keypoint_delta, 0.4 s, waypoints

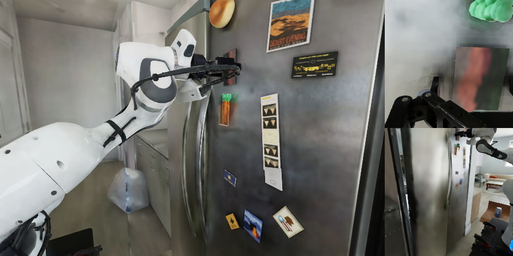R 123 -87 624, 87 1 49, -48 10 87, 88. Camera 1416, 0 16 99, 100 -1 0

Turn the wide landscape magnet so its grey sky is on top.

R497491504479505540519493465
